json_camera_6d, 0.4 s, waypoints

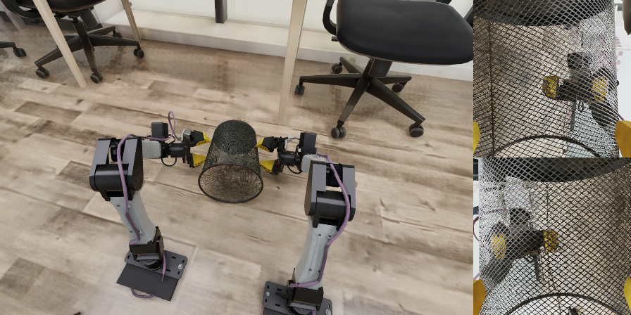R 95 -11 869, -91 -14 40, 20 69 69, 94. L -121 -30 875, 95 -3 32, 22 -67 -71, 94. Camera 810, 0 -63 -78
{"right": {"position": [0.095, -0.011, 0.869], "rotation": [0.373, -0.707, 0.601, 0.201, 0.694, 0.692], "gripper": 0.094}, "left": {"position": [-0.121, -0.030, 0.875], "rotation": [-0.234, -0.745, 0.625, 0.219, -0.666, -0.713], "gripper": 0.094}}

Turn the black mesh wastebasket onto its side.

{"right": {"position": [0.101, -0.011, 0.874], "rotation": [0.403, -0.697, 0.593, 0.213, 0.702, 0.680], "gripper": 0.094}, "left": {"position": [-0.125, -0.033, 0.878], "rotation": [-0.260, -0.746, 0.613, 0.237, -0.665, -0.708], "gripper": 0.094}}
